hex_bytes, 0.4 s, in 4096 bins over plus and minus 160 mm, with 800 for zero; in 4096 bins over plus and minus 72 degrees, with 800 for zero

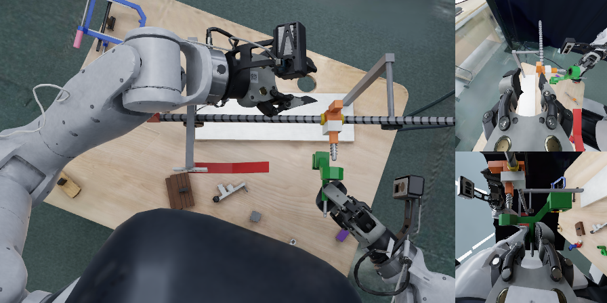R 173 780 58, -68 0 73, 1 100 1, 12. L 123 668 209, 91 41 5, 3 5 -100, 34. Camera 1092, 0 99 16, 100 0 0

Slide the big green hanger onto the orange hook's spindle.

800800800800800800FFF7838F29637AF76F7D8B69
